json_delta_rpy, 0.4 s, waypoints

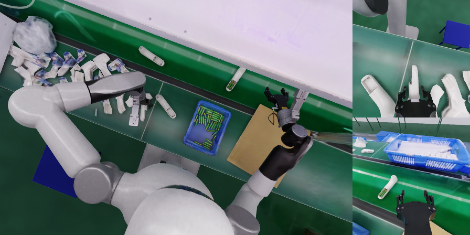R 569 -320 140, 78 25 -57, 28 -96 -3, 69. L 277 269 23, -25 -8 -96, -28 96 0, 53. Camera 252 72 1005, 3 1 -100, 36 -93 0

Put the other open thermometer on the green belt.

{"left": {"position": {"x": 0.2, "y": -0.1, "z": -2.0}, "rotation": {"roll": 0.4, "pitch": -0.3, "yaw": 0.0}, "grip": 0.00}}
